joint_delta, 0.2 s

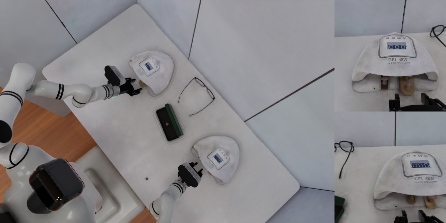R joints 27 90 -149 -87 -1 47 85, 422 -239 42, 64 -1 -77, -2 -100 -1, 28. L joints -28 -89 147 78 -2 -34 -84, 452 239 41, 65 -7 -76, -10 -100 1, 48. Camera 316 -148 1335, 13 15 -98, 76 -64 0

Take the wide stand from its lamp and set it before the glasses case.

R453477504410477553491501 L500500500500500500500501
